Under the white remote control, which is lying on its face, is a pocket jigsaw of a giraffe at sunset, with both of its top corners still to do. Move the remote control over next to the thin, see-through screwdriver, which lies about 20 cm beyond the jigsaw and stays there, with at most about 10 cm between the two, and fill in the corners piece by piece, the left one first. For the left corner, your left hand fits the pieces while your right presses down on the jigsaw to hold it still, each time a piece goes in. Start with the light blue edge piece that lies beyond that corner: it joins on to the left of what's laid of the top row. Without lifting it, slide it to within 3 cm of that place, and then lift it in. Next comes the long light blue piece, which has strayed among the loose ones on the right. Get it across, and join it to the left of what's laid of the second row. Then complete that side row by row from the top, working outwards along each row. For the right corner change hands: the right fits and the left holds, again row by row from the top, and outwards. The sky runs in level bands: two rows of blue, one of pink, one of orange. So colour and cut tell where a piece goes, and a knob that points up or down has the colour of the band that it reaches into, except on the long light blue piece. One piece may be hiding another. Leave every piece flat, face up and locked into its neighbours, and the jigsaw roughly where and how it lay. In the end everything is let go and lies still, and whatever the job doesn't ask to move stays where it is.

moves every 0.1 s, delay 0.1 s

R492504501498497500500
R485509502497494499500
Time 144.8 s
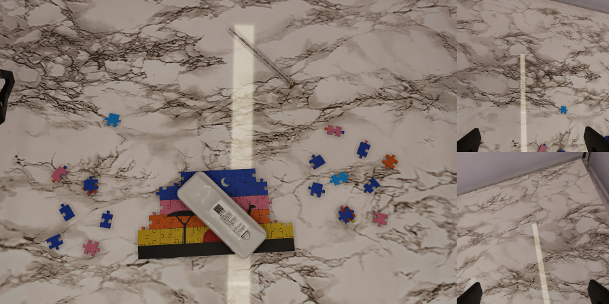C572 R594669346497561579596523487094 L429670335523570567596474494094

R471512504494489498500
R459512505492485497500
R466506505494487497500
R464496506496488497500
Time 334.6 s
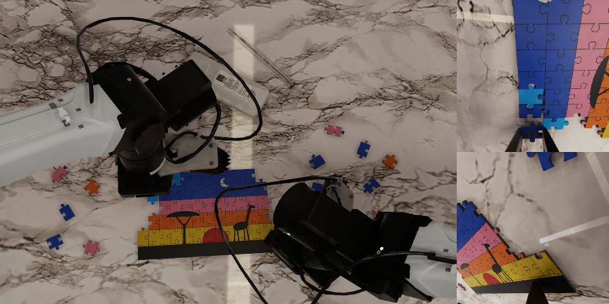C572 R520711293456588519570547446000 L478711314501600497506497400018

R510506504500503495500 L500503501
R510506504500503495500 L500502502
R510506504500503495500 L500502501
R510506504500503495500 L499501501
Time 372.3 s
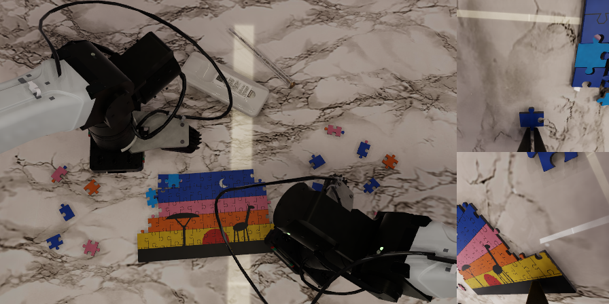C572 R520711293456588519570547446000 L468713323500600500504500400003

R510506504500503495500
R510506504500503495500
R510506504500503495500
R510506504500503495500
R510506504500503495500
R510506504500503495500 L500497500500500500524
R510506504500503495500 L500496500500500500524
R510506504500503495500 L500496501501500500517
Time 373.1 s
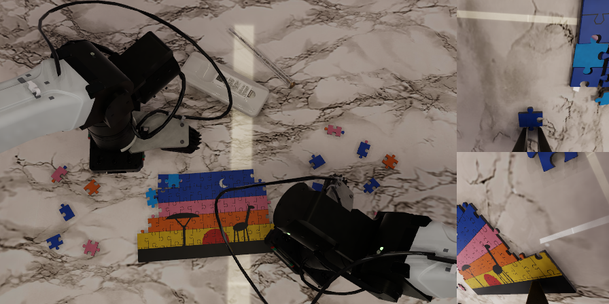C572 R520711293456588519570547446000 L468713323501600499504499400026

R510506504500503495500 L500496501
R510506504500503495500 L499485501
R510506504500503495500 L499474501
R510506504500503495500 L501466494
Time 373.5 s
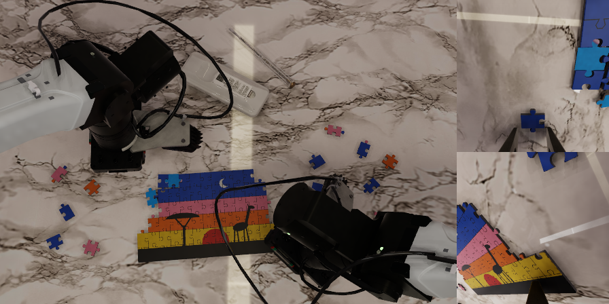C572 R520711293456588519570547446000 L468713323501600499504499400026

R510506504500503495500 L503457489
R510506504500503495500 L507456479
R510506504500503495500 L509458472503500499500
R510506504500503495500 L510466474
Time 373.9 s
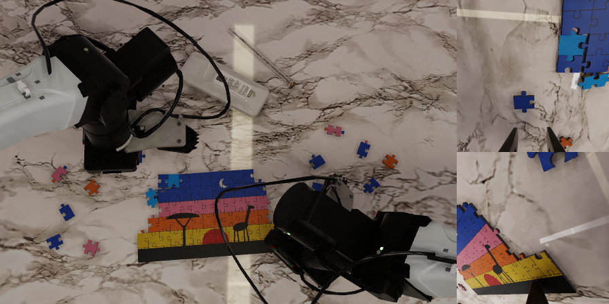C572 R520711293456588519570547446000 L469705320501600499503499400026

R510506504500503495500 L508478472
R510506504500503495500 L504487474
R510506504500503495500 L503491474500497502500
R510506504500503495500 L505492478
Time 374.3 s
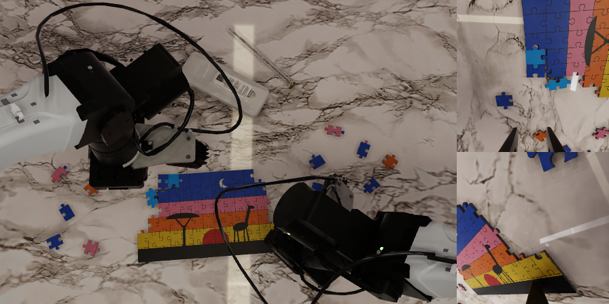C572 R520711293456588519570547446000 L471703313501600500502500400026

R510506504500503495500 L505492483
R510506504500503495500 L505494489
R510506504500503495500 L505494491
R510506504500503495500 L506495494
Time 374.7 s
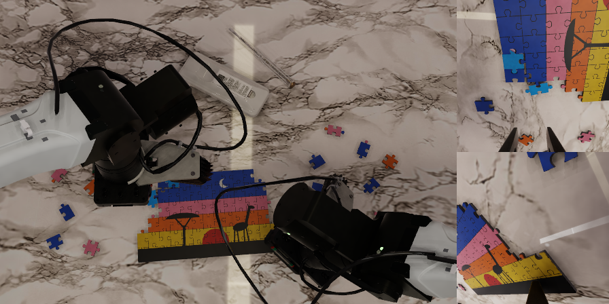C572 R520711293456588519570547446000 L472704309500600498503499400026

R510506504500503495500 L505498496
R510506504500503495500 L504500497
R510506504500503495500 L504498498
R510506504500503495500 L504496498
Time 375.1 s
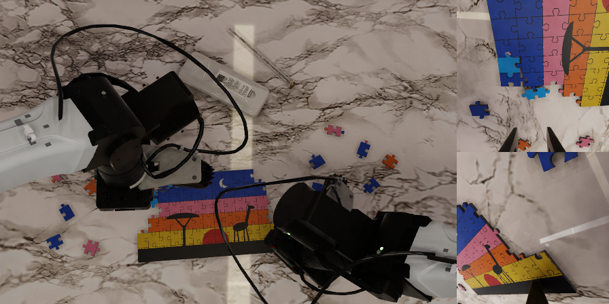C572 R520711293456588519570547446000 L473706309500600499503499400026

R510506504500503495500 L504494498
R510506504500503495500 L503494497
R510506504500503495500 L502494497
R510506504500503495500 L502494497
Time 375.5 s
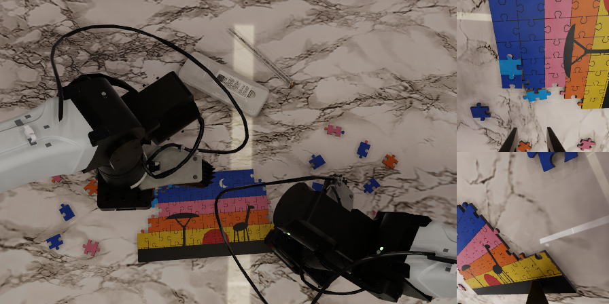C572 R520711293456588519570547446000 L473706309501600499504499400026

R510506504500503495500 L502494497
R510506504500503495500 L501494499
R510506504500503495500 L500495501
R510506504500503495500 L499495502
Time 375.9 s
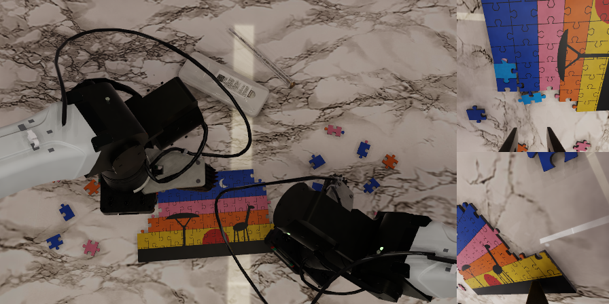C572 R520711293456588519570547446000 L474705308501600500504500400026

R510506504500503495500 L499496501
R510506504500503495500 L499497501
R510506504500503495500 L498499501
R510506504500503495500
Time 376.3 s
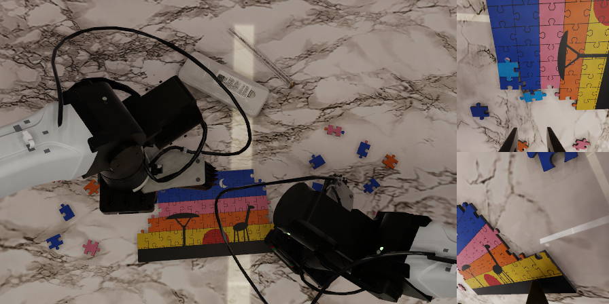C572 R520711293456588519570547446000 L474704308501600501504501400026

R510506504500503495500
R510506504500503495500
R510506504500503495500
R510506504500503495500
R510506504500503495500 L506491503500501500495
R510506504500503495500 L512483505500500500495
R510506504500503495500 L514490504500500500495
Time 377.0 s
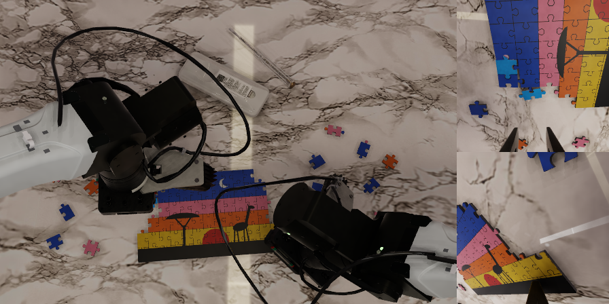C572 R520711293456588519570547446000 L474703308501600500504500400022

R510506504500503495500 L513503501500500500495
R510506504500503495500 L506519495498501502495
R510506504500503495500 L504525494497501503495
R510506504500503495500 L503527495498500503495
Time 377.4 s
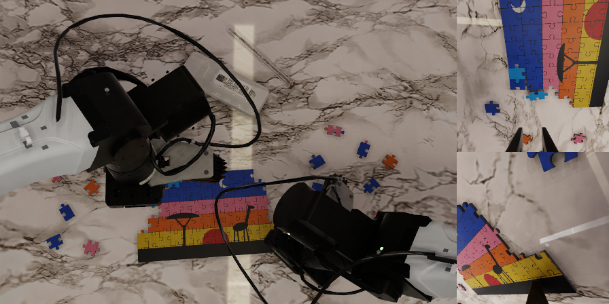C572 R520711293456588519570547446000 L477700309503600502503502400016

R510506504500503495500 L503527496498500503495
R510506504500503495500 L504527496498500502495
R510506504500503495500 L504523497498500501495
R510506504500503495500 L503523498499500501495
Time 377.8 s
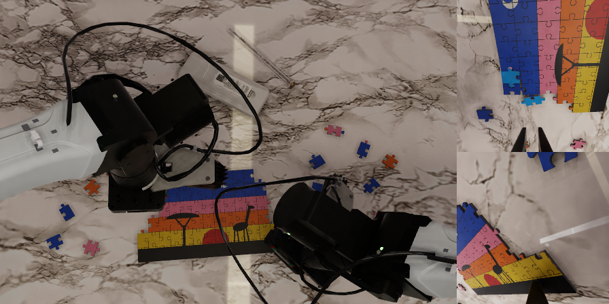C572 R520711293456588519570547446000 L477703308501600501503501400008

R510506504500503495500 L502524498498500502495
R510506504500503495500 L502522498
R510506504500503495500 L502520497
R510506504500503495500 L502518497
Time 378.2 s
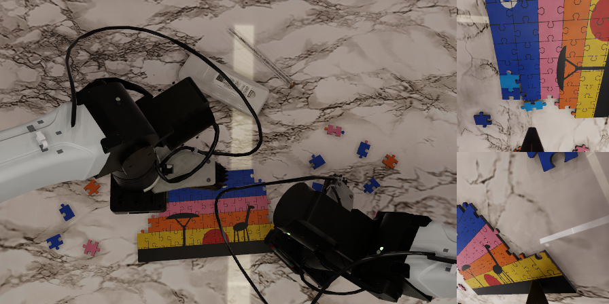C572 R520711293456588519570547446000 L477705308501600501503501400000

R510506504500503495500 L502517497
R510506504500503495500 L502516497
R510506504500503495500 L501516497
R510506504500503495500 L501515497
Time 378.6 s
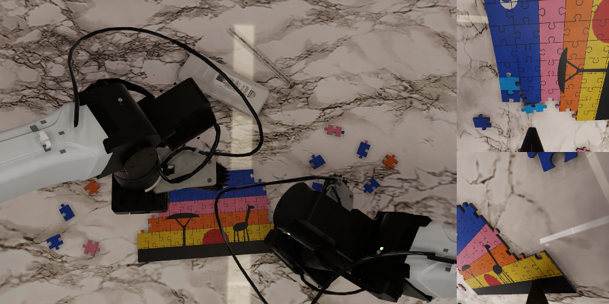C572 R520711293456588519570547446000 L478707308501600501503501400000

R510506504500503495500 L500509498
R510506504500503495500 L501503500
R510506504500503495500
R510506504500503495500
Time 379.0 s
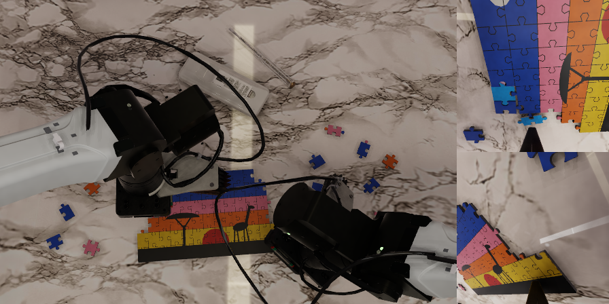C572 R520711293456588519570547446000 L478709308500600500503500400000

R510506504500503495500
R510506504500503495500
R510506504500503495500
R510506504500503495500 L500501500
R510506504500503495500 L499504499
R510506504500503495500 L499506499
R510506504500503495500 L499507499
R510506504500503495500 L501506500
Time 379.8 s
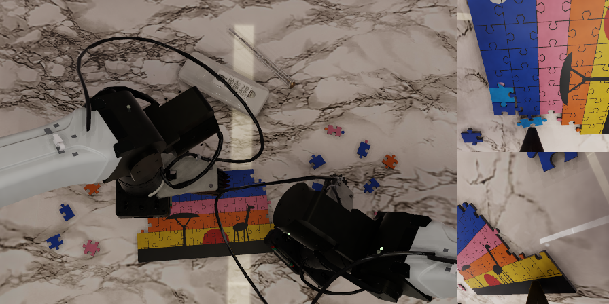C572 R520711293456588519570547446000 L477710308500600500503500400000

R510506504500503495500 L502505501
R510506504500503495500 L501505500
R510506504500503495500 L500505500
R510506504500503495500 L500505499
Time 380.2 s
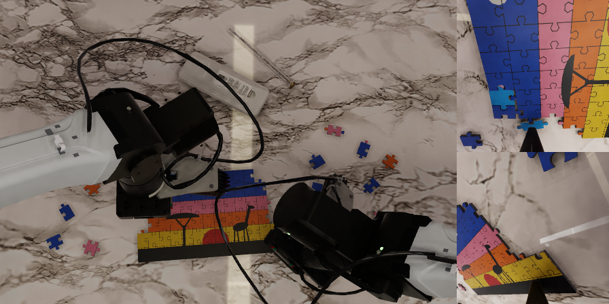C572 R520711293456588519570547446000 L478711308501600501503500400000

R510506504500503495500 L500504500
R510506504500503495500 L500503500
R510506504500503495500 L499503499
R510506504500503495500 L500503499
R510506504500503495500 L500503499
R510506504500503495500 L500502500
R510506504500503495500
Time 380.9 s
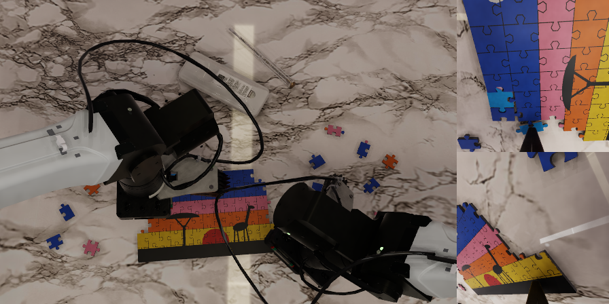C572 R520711293456588519570547446000 L478712308500600500503500400000

R510506504500503495500
R510506504500503495500
R510506504500503495500
R510506504500503495500
R510506504500503495500
R510506504500503495500 L500501500500508500500
R510506504500503495500 L500501500500515500500
R510506504500503495500 L500501500500515500500
R510506504500503495500 L500501500500511500500
R510506504500503495500 L500501502500507500500
R510506504500503495500 L500501504500505500500
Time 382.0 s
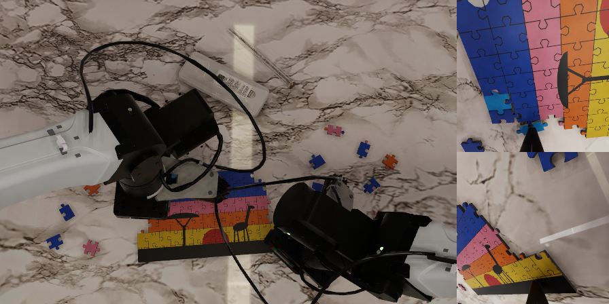C572 R520711293456588519570547446000 L478712308500600500493500400000

R510506504500503495500 L500501505500504500500
R510506504500503495500 L500501506
R510506504500503495500 L500501506
R510506504500503495500 L501501506
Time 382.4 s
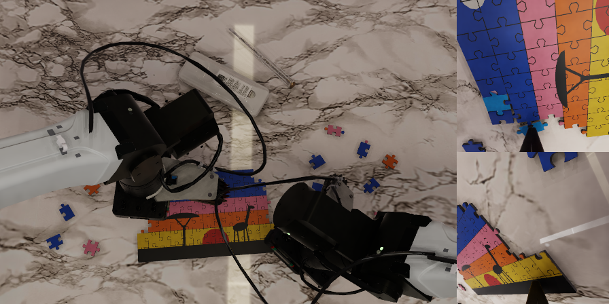C572 R520711293456588519570547446000 L478712308500600500491500400000

R510506504500503495500 L501501505
R510506504500503495500 L501501505
R510506504500503495500 L501501504
R510506504500503495500 L501501503
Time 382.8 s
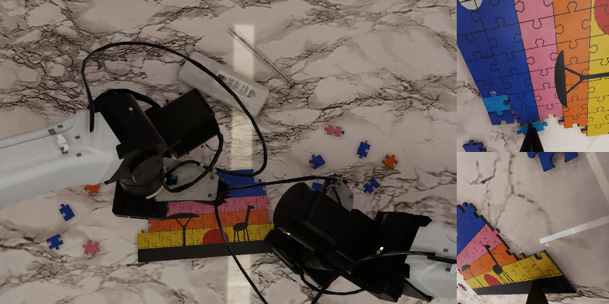C572 R520711293456588519570547446000 L478712308500600500490500401000

R510506504500503495500 L501501503
R510506504500503495500 L501501503
R510506504500503495500 L500501503
R510506504500503495500 L500501503
R510506504500503495500 L500501503
R510506504500503495500 L500501503
R510506504500503495500 L500501503
R510506504500503495500 L500501503
R510506504500503495500 L500501503
R510506504500503495500 L500501503
R510506504500503495500 L500501503
R510506504500503495500 L501501503
R510507504500503495500 L501501504
R510506504500503495500 L502500504
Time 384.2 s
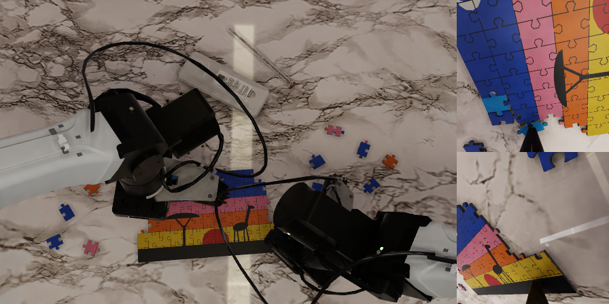C572 R520711293456588519570547446000 L478712308500600500489500401000

R510506504500503495500 L502501505
R510506504500503495500 L502501505
R510506504500503495500 L502501505
R510506504500503495500 L502501505
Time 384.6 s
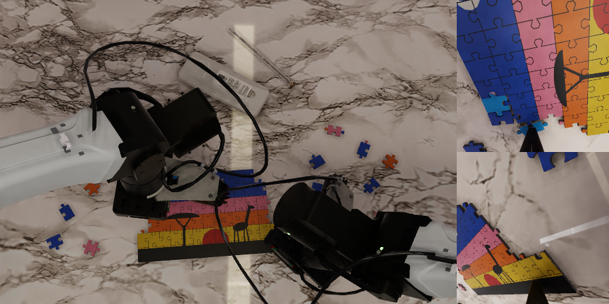C572 R520711293456588519570547446000 L478712308499600500489499401000

R510506504500503495500 L502501505
R510506504500503495500 L502501505
R510506504500503495500 L502501505
R510506504500503495500 L502501505
R510506504500503495500 L502501505
R510506504500503495500 L502501505
R510506504500503495500 L502501505
R510506504500503495500 L502501505
R510506504500503495500 L502501505
R510506504500503495500 L502501505
R510506504500503495500 L502501505
R510506504500503495500 L502501505
R510506504500503495500 L502501505
R510506504500503495500 L502501505
R510506504500503495500 L502501504
R510506504500503495500 L501501504
R510506504500503495500 L502501505
R510506504500503495500 L502501506
R510506504500503495500 L502501506
R510506504500503495500 L502501506
R510506504500503495500 L502501506
R510506504500503495500 L502501506
R510506504500503495500 L502501506
R510506504500503495500 L502501506
R510506504500503495500 L502501506
R510506504500503495500 L502501506
R510506504500503495500 L502501506
R510506504500503495500 L502501506
R510506504500503495500 L502501506
R510506504500503495500 L502501506
R510506504500503495500 L502501506
R510506504500503495500 L502501506
R510506504500503495500 L502501506
R510506504500503495500 L502501506
R510506504500503495500 L502501506
R510506504500503495500 L501500502
R510506504500503495500 L499499498
R510506504500503495500 L500496498
R510506504500503495500 L499494499
R510506504500503495500 L499494500
R510506504500503495500 L498494500
R510506504500503495500 L499483500
R510506504500503495500 L498472501
R510506504500503495500 L499463501
R510507504500503495500 L499455501
R510506504500503495500 L500456501502500497500
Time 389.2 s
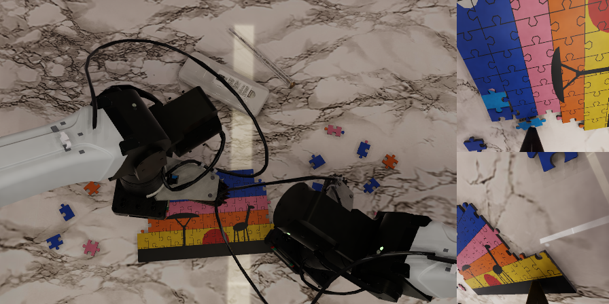C572 R520711293456588519570547446000 L478709308498600499489498401000

R510506504500503495500 L499459500502500497500
R510506504500503495500 L498469500502500496500
R510506504500503495500 L500476501502500496500
R510506504500503495500 L501480502503500496500
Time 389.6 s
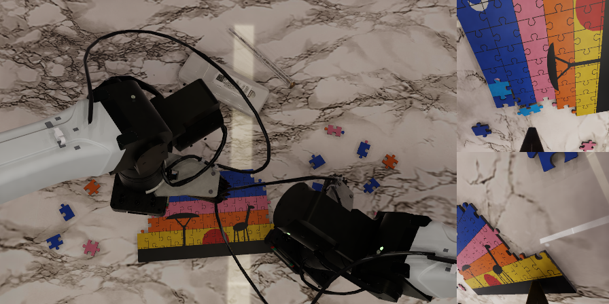C572 R520711293456588519570547446000 L477706308497600498489498401000

R510506504500503495500 L502484501503500496500
R510506504500503495500 L502486502503500496500
R510506504500503495500 L502489503503499496500
R510506504500503495500 L501489503503499496500
R510506504500503495500 L501489502502500496500
R510506504500503495500 L499489501502499497500
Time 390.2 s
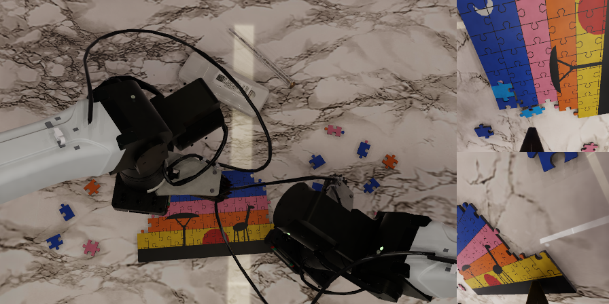C572 R520711293456588519570547446000 L478706308498600499489499401000

R510506504500503495500 L499489500502500497500
R510506504500503495500 L499489500502500497500
R510506504500503495500 L498488500502499497500
R510506504500503495500 L499487500502499497500
